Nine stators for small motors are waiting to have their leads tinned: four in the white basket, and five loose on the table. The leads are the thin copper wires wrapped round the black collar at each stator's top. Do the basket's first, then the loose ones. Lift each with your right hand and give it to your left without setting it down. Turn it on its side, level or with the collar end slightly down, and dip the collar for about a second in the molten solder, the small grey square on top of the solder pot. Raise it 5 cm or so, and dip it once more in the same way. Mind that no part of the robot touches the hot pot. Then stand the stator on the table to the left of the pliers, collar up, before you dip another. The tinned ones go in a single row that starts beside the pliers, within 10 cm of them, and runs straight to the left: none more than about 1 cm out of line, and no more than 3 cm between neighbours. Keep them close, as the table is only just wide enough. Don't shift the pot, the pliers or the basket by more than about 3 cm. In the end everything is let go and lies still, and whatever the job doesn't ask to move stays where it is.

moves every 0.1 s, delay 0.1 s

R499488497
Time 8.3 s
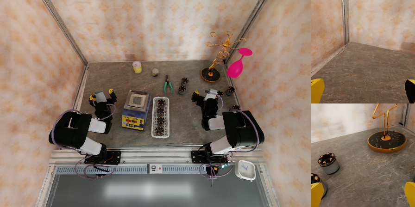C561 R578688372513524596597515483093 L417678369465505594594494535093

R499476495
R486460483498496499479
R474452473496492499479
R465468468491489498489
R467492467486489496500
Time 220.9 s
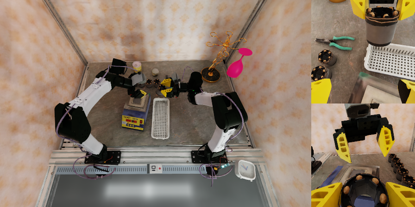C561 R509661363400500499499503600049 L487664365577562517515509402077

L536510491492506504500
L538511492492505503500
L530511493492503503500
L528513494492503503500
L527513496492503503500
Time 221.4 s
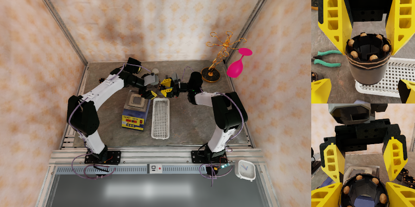C561 R509661363400500499499503600049 L502667364578563506503506400077

L520510497494501503500
L511509494494500503500
L502505493495499503500
L500503495496498503500
L500503495496498503500
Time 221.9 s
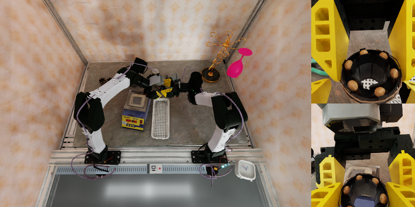C561 R509661363400500499499503600049 L508669364577563502500503400077

L500503495496498503500
L499504495496499503460
L499503496497499502460
L499503497498500502460
L499503499499499501460
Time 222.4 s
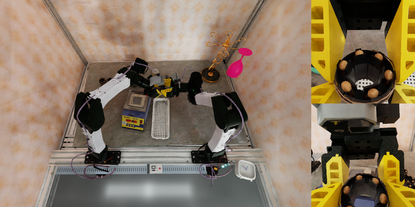C561 R509661363400501500500502600049 L508669363577564501501501400048

L499502499499499501460
L499502499499499501460
L499502499
L499502499
L499502500
hold
R500500500500500500516
R500499500500500500516
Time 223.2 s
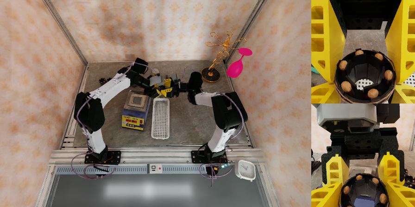C561 R509661363400501499499503600049 L508669363576565501501500400048

R500499500500500500515
L503496501502502497490
L504492500503503496490
L505491500503503495490
R509505498495501499500 L501496497501503498490
R519510495489502497500 L497500494499502501490
R533511495487504496500 L488504491499504507490
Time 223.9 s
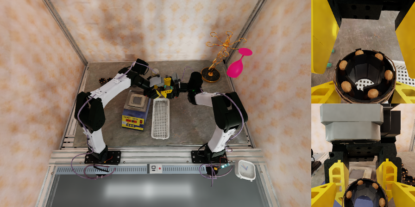C561 R509661362400501499499503600063 L507672363573568501504497400048

R544511497486506495500 L480507488499505512490
R539511499488506495500 L478506490500505513490
R539510498491505495500 L479498496505506513490
R539509497493503494500 L480492502510508513490
R542507498495503494500 L479489505512509513490
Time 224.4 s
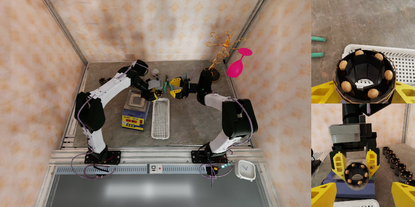C561 R523660362400505508508510599063 L502674359565576497500496400048

R545505500496508491530 L476490506513511515490
R545508497496512488530 L472492505514512518490
R531511493494509491515 L476496504510509515490
R525510497494512491500 L474498503510509517490
R521508501496516491500 L473498503511510519490
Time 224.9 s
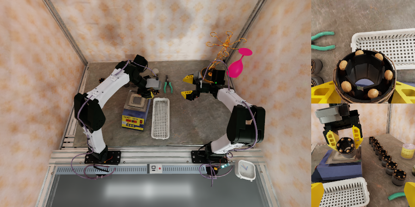C561 R539659364404516521522506597093 L497670361553585503487511401048

R523507503495521489500 L469498503513512522490
R526511504492525489500 L467498502514512525490
R526513506489526490500 L465499500513512527490
R526517506487527492500 L465498499514512528490
R527517505487527492500 L467495499514513528490
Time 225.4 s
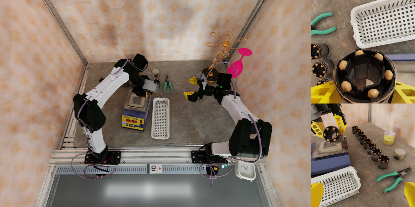C561 R545659363414529542544504589093 L488670363534594510472520406048

R528516504487527492500 L466493500515513528490
R529514504488527492500 L466491500516512529490
R529516502487527492500 L465489500516512529490
R530520500486528492500 L465489498516512529490
R531523499485529491500 L464488496516511530490
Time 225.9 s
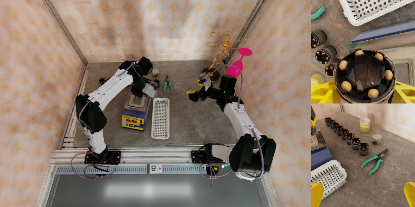C561 R553660364433541562569503572093 L482672364509597521452523415048

R531523498485529491500 L464486496517511530490
R529522497486528491500 L466484499518511528490
R522520496488521494500 L471483501515508522490
R521519496489520494500 L473482504516507521490
R520518496489519495500 L475481507516507520490
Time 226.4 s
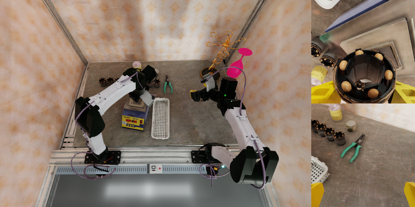C561 R561662363458552574587499549093 L475674360487594531436516425048

R518516495490517495500 L476482505516507520490
R512512496492512498500 L478481505514506517490
R506508497495508500500 L480480505513505514490
R500504498496504502500 L481479505512504513490
R497502498497502502500 L482480504512503512490
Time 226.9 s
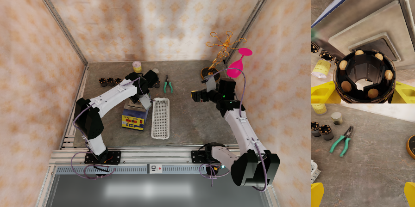C561 R564664362470558576592499538093 L473675360477589540428512432048

R498503499497502502500 L483480503511502511490
R500503499498502501500 L484480503509501509490
R501503499498502501500 L484479504509501508490
R502503499498502501500 L484479504509501507490
R502504500497502501500 L484479504509501507490
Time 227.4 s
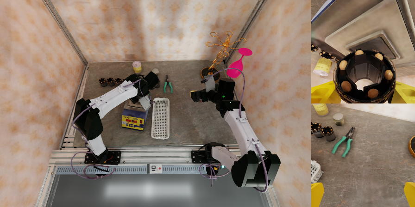C561 R563663362469557576592500538093 L472675360474587543426511434048

R502505500497502501500 L486481504508500506490
R502505500497502500500 L489487504506499506490
R502504500 L492495503503499506490
R501503501 L494499502501499504490
R501502501 L497501501
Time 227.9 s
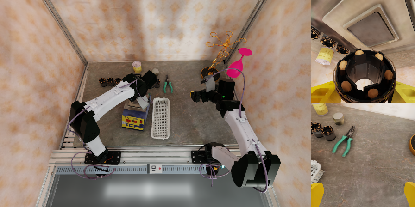C561 R563664361469558575593501537093 L469669361472582549425513435048

hold
L500502500
L500502500
R499498501 L500502500
R499497501 L500502500
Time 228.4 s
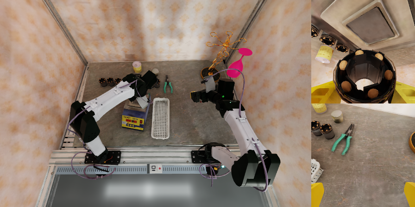C561 R564665361470560574593502536093 L469669362471581550425513435048

R499497501 L500502500
R500497501 L500502500
R500498501 L500502499
L501502499
L501502499
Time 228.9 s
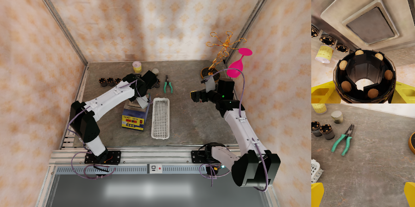C561 R564664362470559575593501536093 L468669362471581550425513435048

L500502500
L501514498497498502490
L502526497495496503490
L502533497494495504490
L501534497494494505490
L500524496496496503490
L499515496497497502490
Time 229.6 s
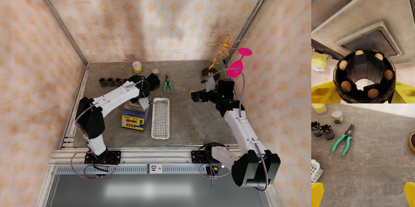C561 R564664362470559575593501536093 L469677362465583544427506432048

L498508496
L498506495
L499506495
L499505496
L499505496
L499505496
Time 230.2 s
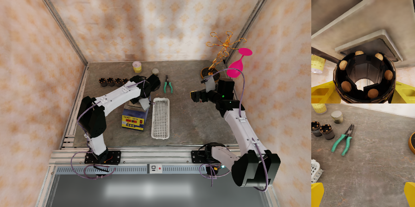C561 R564664362470560575593501536093 L469678362464583544428505431048

L499505496
L499505496498500501490
L498489495501503499490
L498473495504506497490
L498456495507508494490
L498440494511510492490
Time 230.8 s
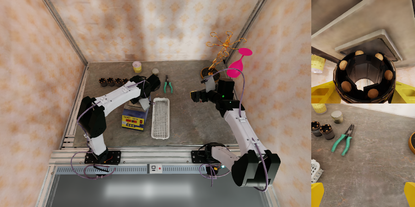C561 R564664362470560575593501536093 L469677362465583544427506432048

L498443495511509492490
L499454497509507493490
L501485500504502497490
L502509502499498500490
L503525503496496502490
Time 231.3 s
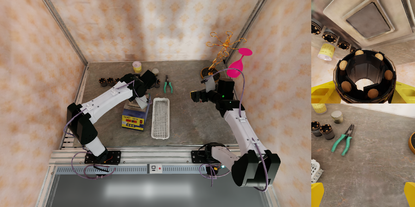C561 R564664362470560575593501536093 L468666360472581551424514436048

L503538503494494504490
L502530502495495503490
L500524501497496502490
L500518501498496501490
L500514501499497501490
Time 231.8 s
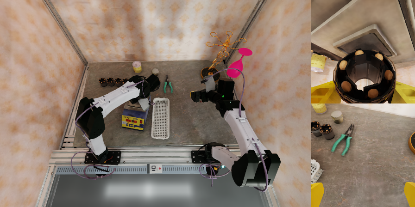C561 R564664362470560575593501536093 L469677361465583544427505432048

L500512501
L500506500
L500506500
L500505500
L500505500
L500504500499500500490
L500504500
L506492502502503495490
L511481504505505489490
L503472509508503482490
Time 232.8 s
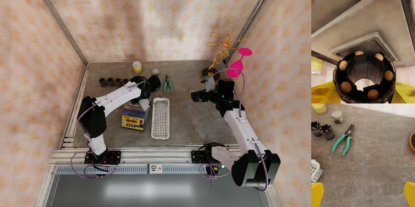C561 R564664362470560575593501536093 L469678361463583543428504431048

L495463514511500475490
L483462518513496472490
L475465522513492472490
L478474523513492472490
L484479524513492471490
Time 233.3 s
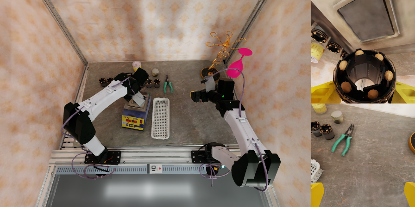C561 R564664362470560575593501536093 L461672364477586546438523425048

L488478526514493470490
L489473528516493468490
L489469530517492467490
L489467530519492467490
L490466531520492466490
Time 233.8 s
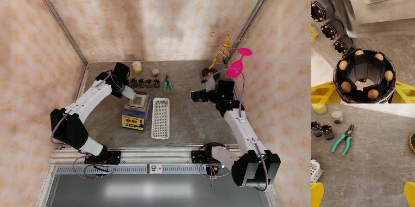C561 R564664362470559575593501536093 L448672370492588547460540418048

L490465531520492466490
L490462533521491466490
L490460535523491467490
L489459535524492467490
L488458535525492468490
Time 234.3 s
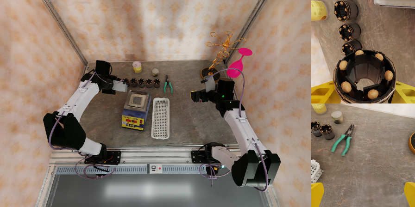C561 R564664362470559575593501536093 L437672376507585553492553416048

L486457537526492468490
L485456538527492469490
L484457539527493470490
L482459540527493471490
L480463541526493471490
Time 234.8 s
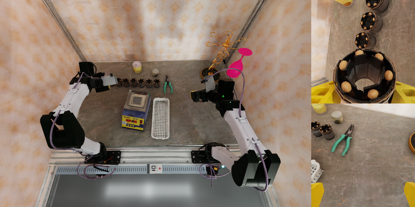C561 R564664362470559575593501536093 L425671384519574565527559424048

L479469541525494472490
L476475540523493473490
L474477538523493473490
L485471531522497481490
L484469531523497481490
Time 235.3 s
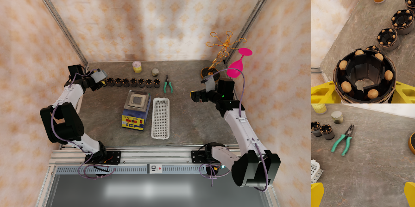C561 R564664362470559575593501536093 L411675393523562575559552438048

L481467533525497481490
L485467529524499485490
L479474528522497484490
L479476527521497483490
L483473526521499486490
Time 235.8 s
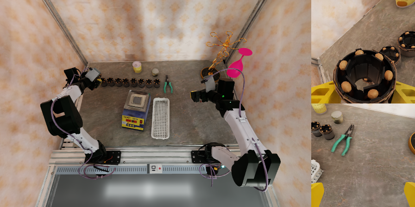C561 R564664362470559575593501536093 L403679400523552582577542451048

L477473527522497485490
L474469530524496484490
L480464528524498488490
L476462530526497488490
L472455534529496487490
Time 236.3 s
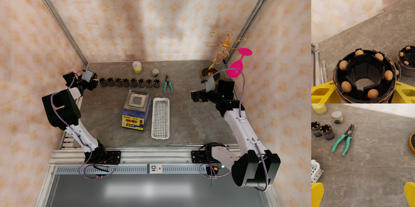C561 R564664362470559575593501536093 L393689405521546586591524465048

L476449532529498491490
L475456529527498491490
L476461527526498492490
L484472521521500494490
L493484512515503496490
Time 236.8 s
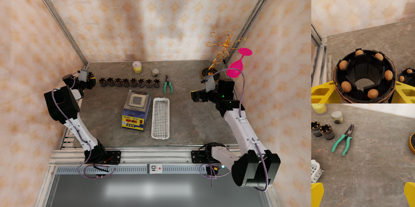C561 R564664362470559575593501536093 L384695412516536592598507480048

L499483507512505499490
L501483506512506502490
L502484505512506502490
L502487505512506502490
L502486504512506502490
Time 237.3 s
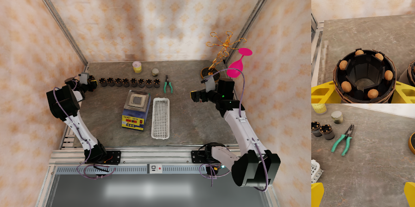C561 R564664362470559575593501536093 L383704412516540590599498483048

L502484504512506503490
L502480505513506503490
L502478506514506504490
L501478506514506504490
L502481505513506503490
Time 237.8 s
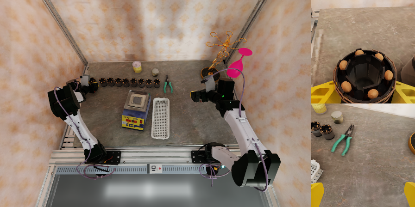C561 R564664362470559575593501536093 L384709411517542589598496483048

L502484504512506503490
L503485504511506502490
L503485503511506502490
L503485503510506502490
L503485503510506502490
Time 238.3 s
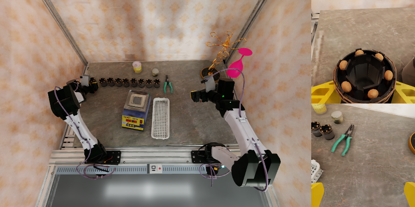C561 R564664362470559575593501536093 L384709411517541590598496483048

L503485503510506502490
L503485503510506502490
L503485503510506502490
L503485503510505502490
L503485503509505503490
L502485504508504503490
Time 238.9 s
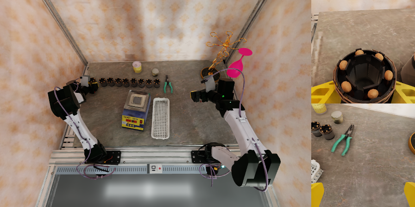C561 R564664362470559575593501536093 L384709411519539590598496481048

L501485505507503503490
L499486505506501503490
L497488504505500503490
L497491503503499502490
L497494502
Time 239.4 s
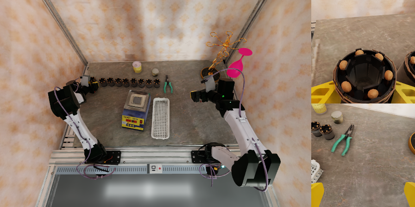C561 R564664362470559575593501536093 L385706411522534591597498477048

L498496501
L498497501
L498497501
L498497501
L498497501
L498497501
L498497501
L498497501
L498497501
L498497501
L499497501
